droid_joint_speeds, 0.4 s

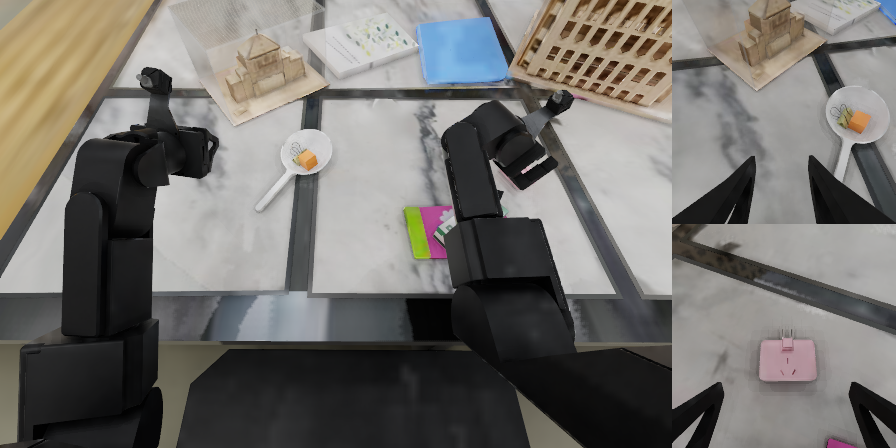R joints -31 -3 2 -68 24 -67 68, 627 -324 74, 29 -65 -70, -91 -41 0, 97. L joints 10 -14 4 108 20 -8 -64, 591 255 152, 81 -14 -56, -17 -99 0, 41. Torso joints 269. Base. Camera 220 25 515, 50 1 -86, 1 -100 -1

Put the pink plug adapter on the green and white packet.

[0.00, 0.06, -0.06, 0.12, -0.50, 0.03, -0.50, 0.01, 0.00, 0.00, 0.00, 0.00, 0.00, 0.00, 0.00, 0.58, 0.000, 0.000, 0.000, 0.000]
